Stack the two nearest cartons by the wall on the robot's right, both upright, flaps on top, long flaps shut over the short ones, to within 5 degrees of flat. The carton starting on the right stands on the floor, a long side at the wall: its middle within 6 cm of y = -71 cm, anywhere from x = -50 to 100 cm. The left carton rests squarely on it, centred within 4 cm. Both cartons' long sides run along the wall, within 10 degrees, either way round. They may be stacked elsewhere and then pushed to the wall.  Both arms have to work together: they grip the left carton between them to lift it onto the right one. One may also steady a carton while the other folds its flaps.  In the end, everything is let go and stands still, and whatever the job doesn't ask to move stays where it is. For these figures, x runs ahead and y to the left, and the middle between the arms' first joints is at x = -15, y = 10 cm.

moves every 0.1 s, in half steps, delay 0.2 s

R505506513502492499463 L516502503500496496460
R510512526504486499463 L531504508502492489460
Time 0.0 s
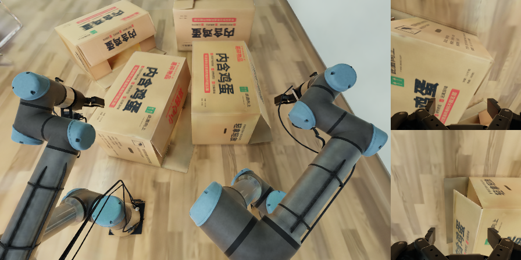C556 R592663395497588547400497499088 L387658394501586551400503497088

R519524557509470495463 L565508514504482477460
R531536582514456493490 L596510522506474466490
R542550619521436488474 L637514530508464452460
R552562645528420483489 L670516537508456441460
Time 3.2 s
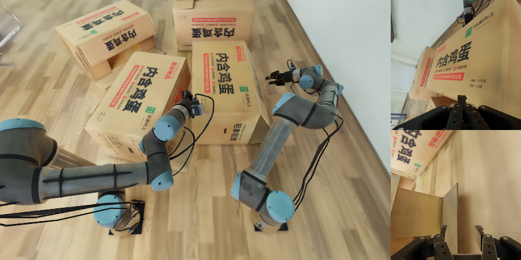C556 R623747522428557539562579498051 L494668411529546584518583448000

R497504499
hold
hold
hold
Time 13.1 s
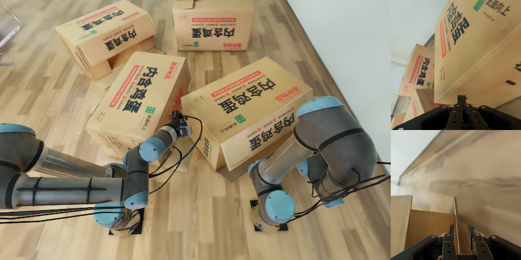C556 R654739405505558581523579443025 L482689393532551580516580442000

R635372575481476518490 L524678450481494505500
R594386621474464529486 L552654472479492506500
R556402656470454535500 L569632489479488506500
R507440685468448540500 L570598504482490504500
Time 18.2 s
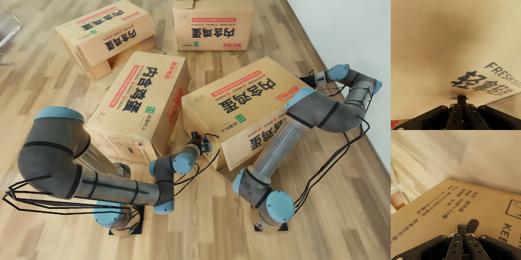C556 R632724476420558517528561426000 L500723390522564574521571432000

R492496495
R492496495
R492496495
R492496495
R492496495
R492496495
R492496495
R492496495
R492486496 L500490504502502499500
R495476498501500502500 L500480511503504501500
R498458501503500503500 L496460525503508503500
R502440506505502502500 L496442536503510503500
R507424508506504504500 L497424548503512503500
R511412511504504505500 L496412557505514502500
R512410508504506505500 L495408560505514502500
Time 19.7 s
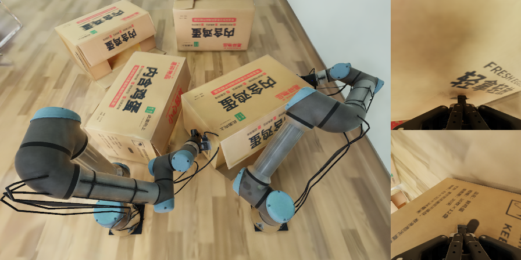C556 R632719476420557518527562427000 L499719394523564574517572433000

R514410508502508506500 L495408560504514500500
R510422505501508504500 L496420553504510500500
R509432501500506504500 L497432544504508499500
R504450500 L500450530502506499500
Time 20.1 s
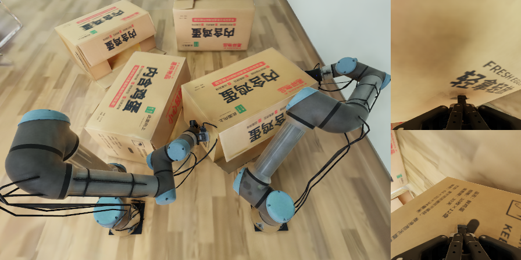C556 R634710478419555522524564427000 L498709401526563573512573433000

R499466498 L501466519
R497478497 L504478509
R494488496 L503486503
R494494496 L504492500
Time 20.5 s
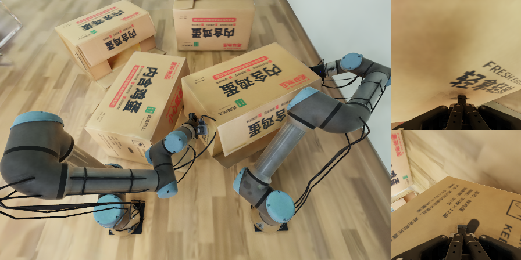C556 R636704478419554523522564427000 L498704404528562573511574433000

R492496496 L504494499
R492496496 L504494499
R492498496 L504494499
R492498496 L504494499
R492498496 L504494499
R492498496 L504494499
R492498496 L504494499
R492498496 L504494499
R492498496 L503494497
R492498496 L503494497
R495488498499502503500 L504486505
R499480496 L502476512501502497500
R503462497498508505500 L501460525500504496500
R509444495496510506500 L499444537500506496500
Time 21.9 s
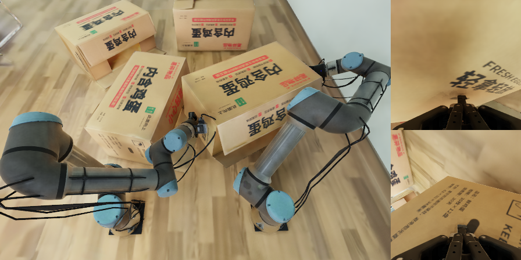C556 R636703479419554524522564427000 L498703405528562573510574433000

R516424492492516507500 L500426551501508491500
R522410490489520511500 L500412562500510489500
R528402483484526515500 L499402573498508484500
R532396477480530516500 L502396578497508480500
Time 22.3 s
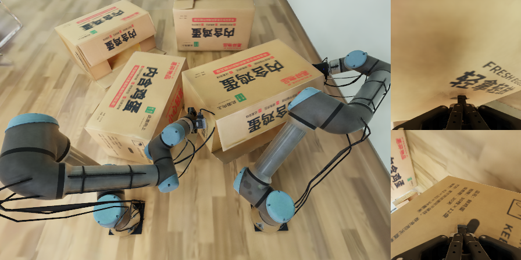C556 R638697478419553527516563424000 L497697410530562572510573433000

R535396468475538520500 L503394582493506475500
R538396460470542522500 L506396583491504471500
R541402450465548526500 L507402583487502466500
R542410442462550529500 L510408579484500463500
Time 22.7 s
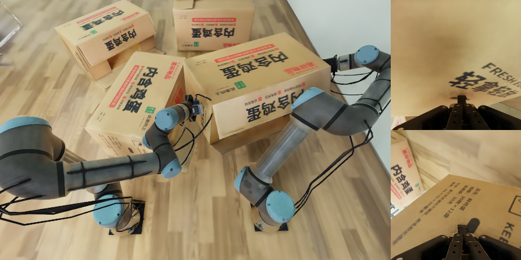C556 R643686476420550534501558418000 L497685420537561570514571431000

R540422436459552533500 L512420572479498461500
R540430430458552535500 L514428567476496460500
R536440425456552538500 L516438560474496459500
R534448421456550538500 L518448555472496459500
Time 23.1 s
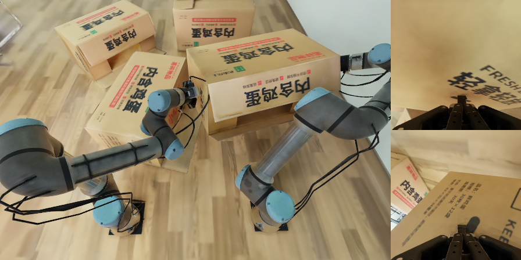C556 R649676469422546543477542413000 L498674430546559566525563427000

R533456417457550540500 L520456548470496460500
R530460416457550540500 L523460545470496460500
R529466412458548541500 L527466539468496461500
R530470408460548541500 L528470534466498461500
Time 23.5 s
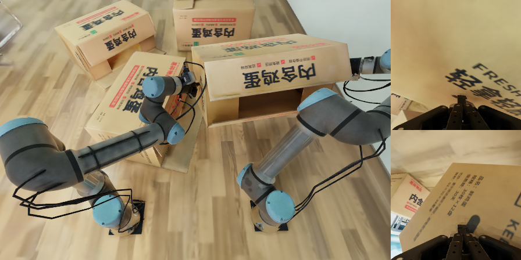C556 R654670460426543551453521414000 L499668436554558561536549421000

R527478402460548543500 L532478529465498464500
R527482400461548544500 L534482523463500465500
R525490397462548546500 L537490518462500467500
R525496395463546548500 L539496513461502470500
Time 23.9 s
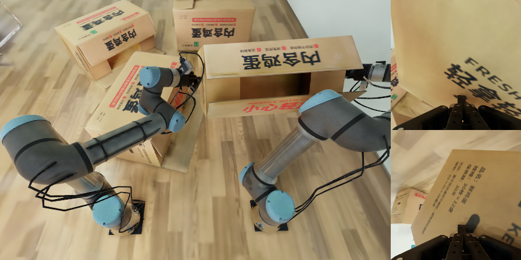C556 R658667449430539559435497424000 L502665441563557554544531416000

R527504394463546548500 L541504508459502470500
R526510392463544550500 L544510503458502473500
R527516396461544551500 L545516500457500476500
R528520398461544551500 L547520500455500476500
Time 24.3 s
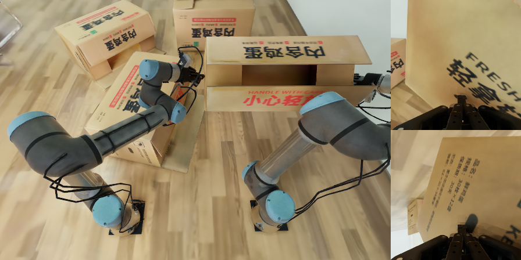C556 R662667436435536567424472441000 L507665443570556544547511412000

R528524404462542553500 L547524500456498478500
R527528407462542553500 L549528499454498479500
R528530410464542552500 L549530501452496481500
R527532413465540554500 L551532500453494483500
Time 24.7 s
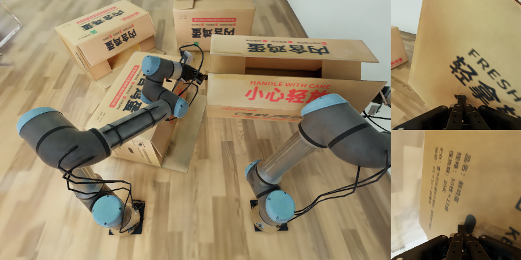C556 R666670424440534573424448461000 L512667444575556535547491412000

R528534415465540554500 L553534499452494486500
R528536415465540556500 L553536499453494488500
R530540414465540556500 L557538498451494489500
R530542414467540555500 L561540497452494490500
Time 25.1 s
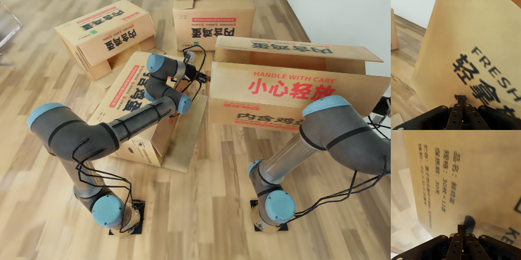C556 R670674414446532578433428483000 L518671444578557526548471418000

R533544411468542557500 L564544493450494493500
R533546406470542556500 L567546490451494495500
R536550403472542555500 L573550483454494498500
R539554398474542555500 L577554478455494500500
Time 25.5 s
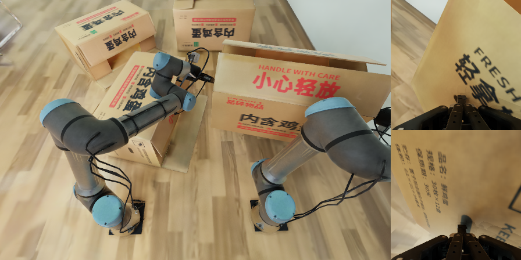C556 R675679404452531582451413505000 L524676444580558516549453427000

R542556395477540551500 L581556470460496502500
R543556392478538549500 L582556463463498503500
R500500500500500500500 L500500500500500500500
R500500500500500500500 L500500500500500500500
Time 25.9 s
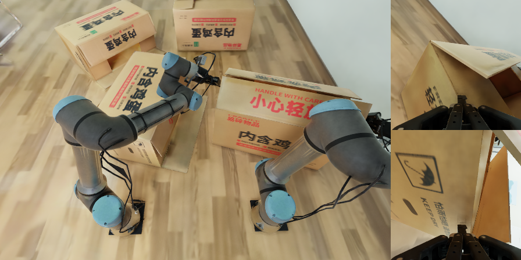C556 R680686392460531586474406521000 L532681443580559509550442435000

R490490519504494492500
R494494513502496495500 L505498496
R498498505 L505500496
L503500497
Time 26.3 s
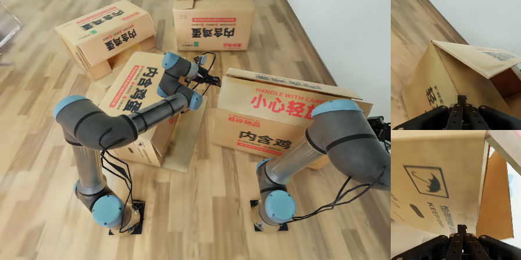C556 R680686391460531586474406521000 L531681443580559510550443435000

L503500497
hold
hold
hold
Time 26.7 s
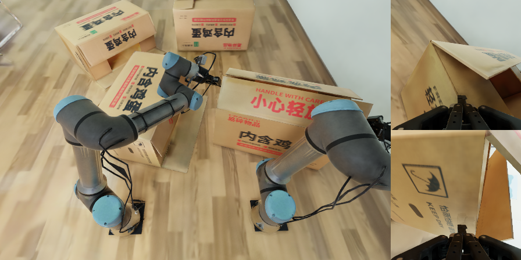C556 R680686392460531586473406521000 L532680443580559509550442435000

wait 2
R504500499499502503500 L482500504501500502500
R507502497498502505500 L466500511500500504500
R513516500495504510500 L455524511502500510500
R518530502493506515500 L448544509501502515500
R517546506492506518500 L460570500503502518500
R514556510491508521500 L472590493503502520500
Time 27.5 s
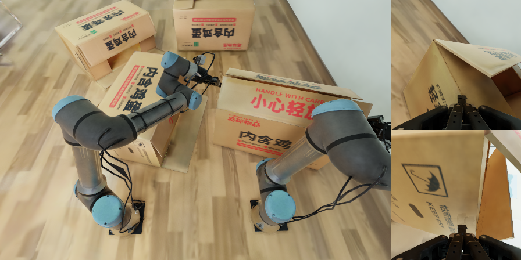C556 R681687392460531586476406522000 L529682444579561509551443435000

R501554515491506521500 L495586487503502520500
R491548516491508521500 L516576481503502520500
R484534515493506515500 L527556481501502515500
R479524512495504510500 L530538484500500511500
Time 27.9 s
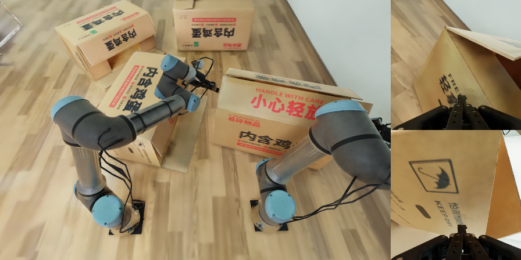C556 R682693393460531586484405527000 L526692443573567509555449434000

R478514510498502507500 L526522488500500506500
R479506508 L519512493
R483502506 L514504497
R486500503 L508502499
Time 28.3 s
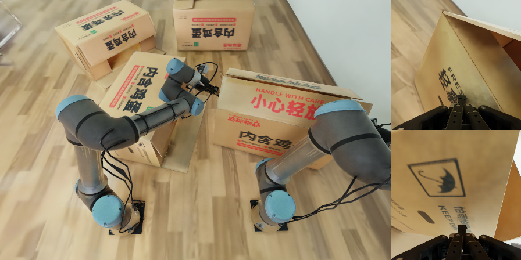C556 R680696394460531586489405528000 L529696441570570509557451434000

R490500502 L506502500
R492500501
R492500501
R490500502
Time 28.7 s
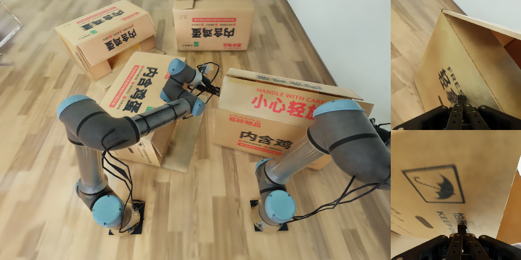C556 R679696395460530587489405528000 L530696441570571509557451434000

R490500502
R488500502
R488500502
R486500503 L503500497
